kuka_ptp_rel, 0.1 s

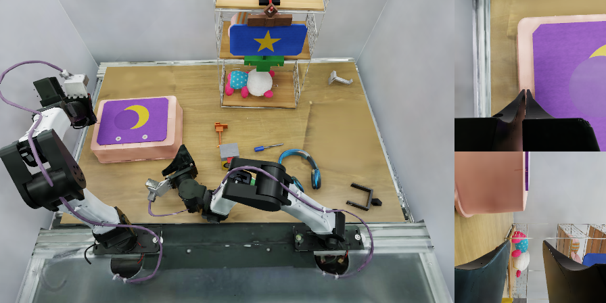R joints 76 137 62 74 49 -90, 265 141 90, 89 45 -1, 1 1 100, 41. L joints 25 94 64 -17 17 17, 394 453 119, 72 3 -70, 3 -100 0, 0. Camera -167 -19 861, 49 2 -87, -1 -100 -2

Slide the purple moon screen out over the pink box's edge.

R: GRIP(40.0)
L: PTP_REL {A1 0.00, A2 -0.03, A3 0.06, A4 -0.03, A5 0.00, A6 -0.01}
